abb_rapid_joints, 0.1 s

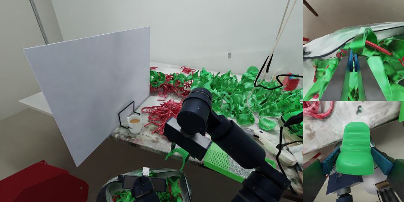R joints 162 -113 46 67 36 -119 -77, 524 -116 55, 17 6 -98, -64 -75 -15, 60. L joints -104 -118 162 -74 26 95 -64, 514 27 -112, 54 0 -84, -8 -100 -5, 3. Torso joints 352. Base. Camera 140 2 557, 85 -1 -53, -2 -100 -1
T_ROB_R: MoveAbsJ [161.9,-113.1,46.4,66.7,36.3,-119.3,-76.9], vmax, fine, tool0;
T_ROB_R: g_MoveTo 60.2;
T_ROB_L: MoveAbsJ [-104.4,-118.2,161.8,-73.8,26.1,94.6,-64.4], vmax, fine, tool0;
T_ROB_L: g_MoveTo 2.6;
Set_torso [352.2];
Set_base [0.0,0.0,0.0];

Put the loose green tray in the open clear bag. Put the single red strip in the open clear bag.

T_ROB_R: MoveAbsJ [161.9,-113.1,46.5,66.7,36.2,-119.3,-76.9], vmax, fine, tool0;
T_ROB_R: g_MoveTo 20.1;
T_ROB_L: MoveAbsJ [-104.1,-117.9,161.8,-72.9,26.3,93.4,-64.9], vmax, fine, tool0;
T_ROB_L: g_MoveTo 0.0;
